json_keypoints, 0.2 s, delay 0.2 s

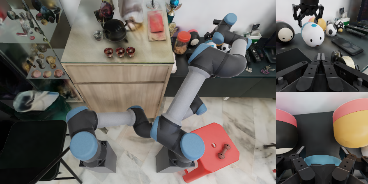R 867 -599 226, 38 -3 -92, -10 -99 -1, 74. L 607 -505 219, 78 -55 -30, -58 -82 0, 1. Camera -152 18 1104, 51 -2 -86, 0 -100 2
{"right": {"points": [821.6, -594.8, 336.6, 872.1, -552.1, 226.1, 862.7, -645.2, 225.4]}, "left": {"points": [513.6, -438.7, 254.3, 601.1, -513.4, 218.6, 613.3, -496.0, 218.5]}}

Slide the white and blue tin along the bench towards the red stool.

{"right": {"points": [834.6, -595.1, 339.3, 880.3, -552.5, 226.7, 870.8, -645.8, 226.6]}, "left": {"points": [519.0, -438.2, 257.1, 607.8, -509.9, 218.7, 618.9, -493.3, 218.6]}}
